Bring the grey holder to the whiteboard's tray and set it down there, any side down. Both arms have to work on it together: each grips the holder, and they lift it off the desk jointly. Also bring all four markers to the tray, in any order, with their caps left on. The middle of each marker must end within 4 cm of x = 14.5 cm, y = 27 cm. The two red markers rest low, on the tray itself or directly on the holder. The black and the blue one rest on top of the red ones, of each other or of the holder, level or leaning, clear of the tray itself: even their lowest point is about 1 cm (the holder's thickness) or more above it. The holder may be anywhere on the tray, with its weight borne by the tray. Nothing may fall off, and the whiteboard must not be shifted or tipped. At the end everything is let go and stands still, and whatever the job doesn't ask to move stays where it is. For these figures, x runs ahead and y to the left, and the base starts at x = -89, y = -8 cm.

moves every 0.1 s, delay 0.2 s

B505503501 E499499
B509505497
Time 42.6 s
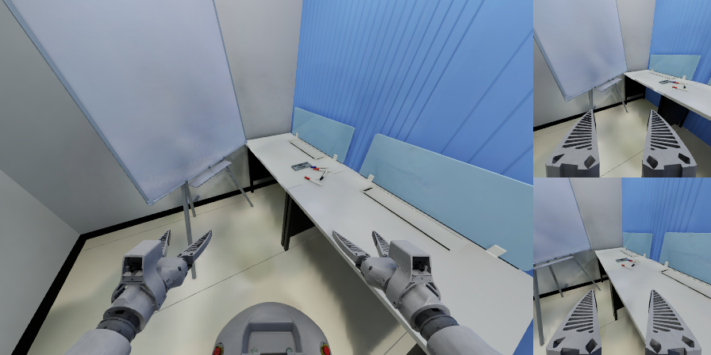C536 R571612325499536593600503500119e551561165 L439609325498536593600503501119e442557162 E500536

B513508495
B516510494
B517511495
B518512494
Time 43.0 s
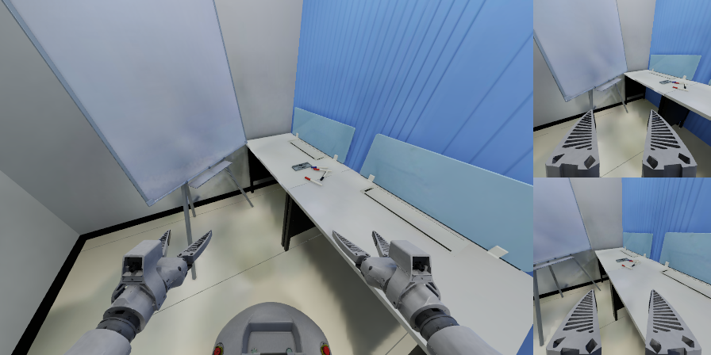C536 R571612326499536593600503500119e550561166 L439609326498536593600503501120e441557163 E500536

B518512493
B518512493
B518512493
B518512493
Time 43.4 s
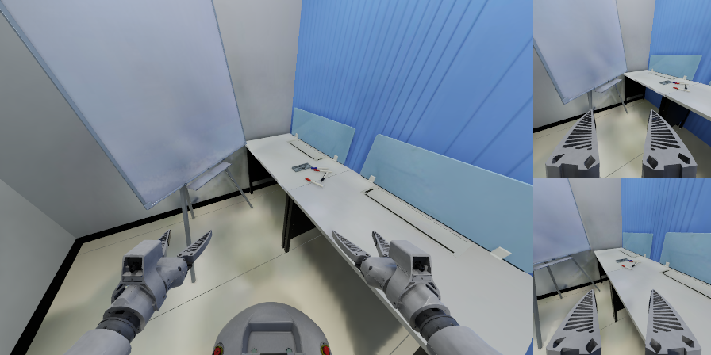C536 R572612325499536593600503500119e551560165 L440609325498536593600503501120e442557162 E500536

B518512493
B518511493
B518511493
B518511493
